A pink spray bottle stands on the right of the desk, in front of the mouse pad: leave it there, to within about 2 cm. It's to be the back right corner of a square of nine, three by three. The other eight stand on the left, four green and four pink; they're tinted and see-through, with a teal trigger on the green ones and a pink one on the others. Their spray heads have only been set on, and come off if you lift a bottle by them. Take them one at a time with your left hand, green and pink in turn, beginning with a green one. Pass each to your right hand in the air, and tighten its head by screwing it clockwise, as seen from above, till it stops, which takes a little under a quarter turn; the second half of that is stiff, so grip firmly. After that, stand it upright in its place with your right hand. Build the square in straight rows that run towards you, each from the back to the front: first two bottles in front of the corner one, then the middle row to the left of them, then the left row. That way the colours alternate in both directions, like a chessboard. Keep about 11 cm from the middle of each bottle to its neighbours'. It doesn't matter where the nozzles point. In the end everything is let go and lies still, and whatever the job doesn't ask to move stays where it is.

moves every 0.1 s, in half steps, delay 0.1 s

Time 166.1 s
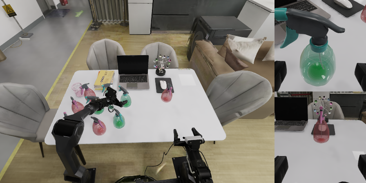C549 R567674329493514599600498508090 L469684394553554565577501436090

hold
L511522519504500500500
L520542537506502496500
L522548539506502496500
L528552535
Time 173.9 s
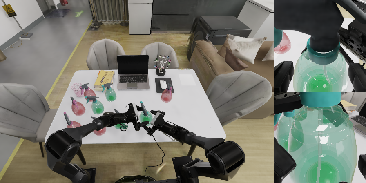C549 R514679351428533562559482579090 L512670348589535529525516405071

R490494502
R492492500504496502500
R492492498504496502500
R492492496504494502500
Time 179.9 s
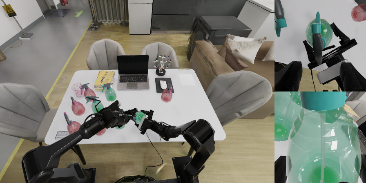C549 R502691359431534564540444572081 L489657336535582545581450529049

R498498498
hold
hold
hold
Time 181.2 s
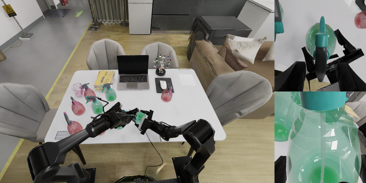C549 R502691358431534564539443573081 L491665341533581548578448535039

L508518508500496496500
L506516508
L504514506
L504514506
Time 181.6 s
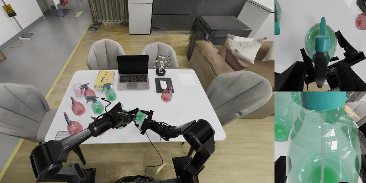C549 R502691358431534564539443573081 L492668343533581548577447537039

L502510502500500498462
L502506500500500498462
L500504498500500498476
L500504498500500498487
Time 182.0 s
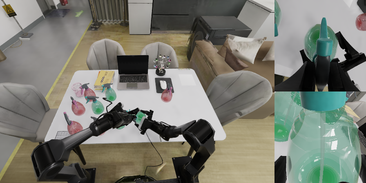C549 R502691358431534564539443573081 L493668343533581548577447537014

L500502498500500498487
L500504498500500498487
L500502498509522512490
L500502498519542525490
L500500498532574546490
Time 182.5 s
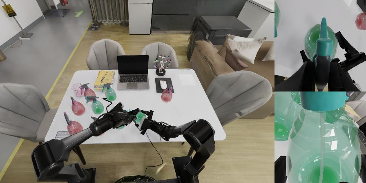C549 R502691358431534564539444573081 L493669344533581548582450528014

L500500498541592558490
L500500498547604566490
L500500498547608568490
L500502496545602564490
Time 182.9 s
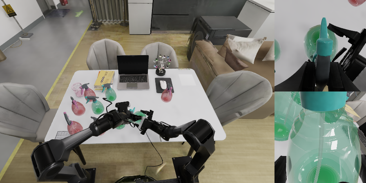C549 R502691358431534564539444573081 L492669344533581549593479470014

L500502496541594560490
L500502496534576550490
L498504494528564543490
L498504494517542527490
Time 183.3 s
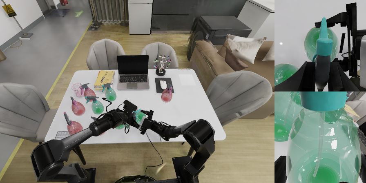C549 R502691359431534564540444573081 L492668345534580549572512432014

L498504496509524516490
L496504496505516512490
L496506494504512510490
L496506494504512510490
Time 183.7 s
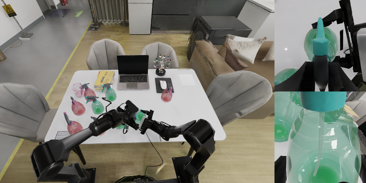C549 R502691359431534564540444573081 L492668345534580549568515428014

L496506496504512510490
L496506496504510510490
L496506496502510508490
L496506496502508508490
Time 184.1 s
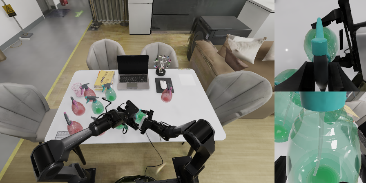C549 R502691359431533564540444573081 L492668345535580549566517427014

L496506496502506506490
L496506496500504506490
L496506496
L496506496
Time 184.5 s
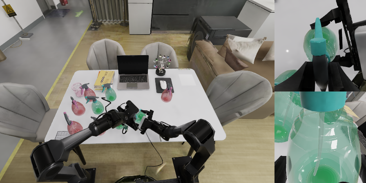C549 R502691359431533564540444572081 L493668345535580549564518425014

L496506498500502504524
L496504498500500504524
L498502500498496500518
R504500504496504504490 L512486507497486484500
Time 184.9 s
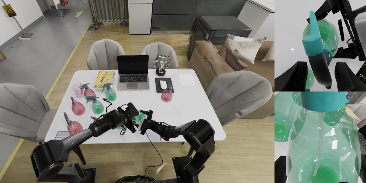C549 R501691358430533563537441572081 L490671343530583547555526421036

R506500504496504504490 L516480507497484480500
R504500504496504504490 L516482507497486482500
R504500502 L514484507499488484500
L504474498499492488500
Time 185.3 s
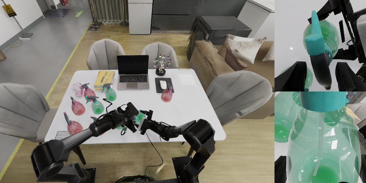C549 R501691358430533563538443573081 L491670344532582548560522423037

L495468488500496494500
L483450473
L472432461
L475446467
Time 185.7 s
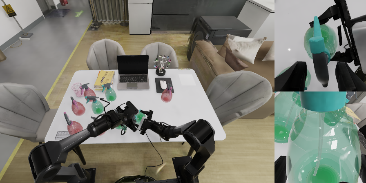C549 R501691358430533563538443573081 L490664341533581549562520424037

R526502511494514506490 L459452480506498502513
R551504520487526511490 L440458489512494505513
R551504520487524511490 L446466494512496505507
R551506518487524511490 L434480507518494509500
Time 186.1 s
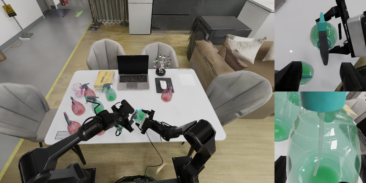C549 R506691360434533568547448571081 L485655338534578553563523426049

R549504516489522512490 L421492520521490513500
R551504516489524512490 L411496530527488515500
R553504516489524512490 L408494536531486513513
R553506516489524512490 L408492538533486514513
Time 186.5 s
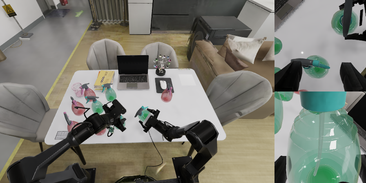C549 R513691363441534573558455568081 L472653341527572564566535433055

R549506514489522512490 L414494536533486514506
R549506514491524512490 L414494534533486514514
R551506514491524512490 L412494532533486514514
R549506514491522512490 L417494530531486513508
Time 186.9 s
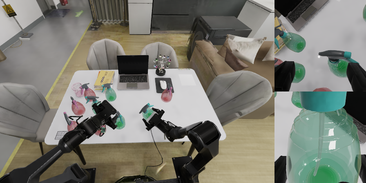C549 R520691365448534579569462562081 L459652346518561577569548446074

R551506514491524512490 L415494528531486513515
R553506514491524512490 L413494526531486513515
R551506512493524512490 L415496522529486513508
R555506515493524512490 L415498518527486513500
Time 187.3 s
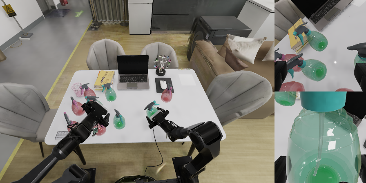C549 R528691368457534584579470553081 L445651350508547588571559462089

R555506515493526512490 L411500514527486515500
R551506512494524510490 L421502510523488513500
R554508510493524512490 L422508504519488513500
R560510511493526512490 L420512500519488513500
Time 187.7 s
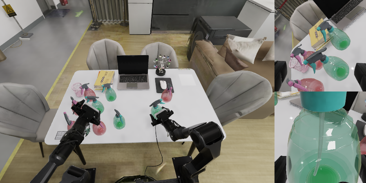C549 R536691370466534588587477543081 L431650352499533594570567477089

R544510508494520508490 L442512497512492511500
R546510506496520510490 L446520492508492508500
R550512504496522510490 L443526485506490508500
R560514507493526512490 L435536479506488504500
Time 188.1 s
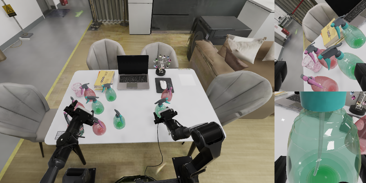C549 R543691372475534591593484532081 L422650350495525597568572485089

R564516509493528512490 L439542473504490504500
R567516517493530514490 L451550468500492498500
R567516525493530514490 L464556464496496492500
R562516545495530514490 L483568467491500484500
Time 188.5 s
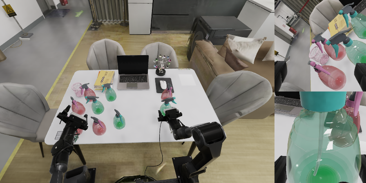C549 R554692374488534593598492516081 L414656345491522597565575490089

R555512565497528512490 L495572468487502475500
R545512564498524510490 L499566474487502473500
R534534554498518508490 L509570476486502463500
R526554545498512504490 L519576479484504455500
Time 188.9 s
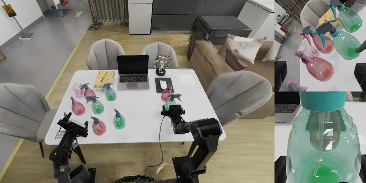C549 R561694384499534594600499501081 L415665340498528596570568481089

R517552529498506502490 L525576481482504447500
R509536516 L529570485483502443500
R502522508 L529564489483500439500
R500514508 L524558493483498441500
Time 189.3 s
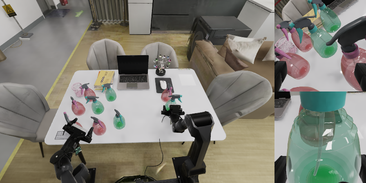C549 R563702387503536593600501497081 L423676336513536592581549469089

R498508506 L514540497488494453500
R498504506 L510534498490492457500
R498502506 L510532498490492457500
R498502506 L510530500490492457500
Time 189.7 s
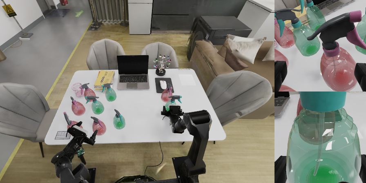C549 R564704387503536593600501497081 L427681335522539589588532464089

R498502506 L504522502492490464500
R498502506 L502518502493490468500
R498500504 L500518502493490468500
R498500504 L504518502494490466500
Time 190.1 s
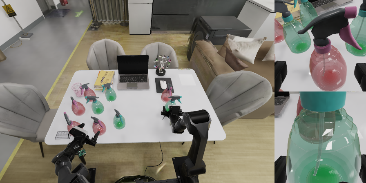C549 R564704387503536593600501497081 L429684334528541587590521462089

R498500504 L504518502492488466500
R498502504 L504516502492488466500
R498502504 L500514504493488470500
L500510504497490476500
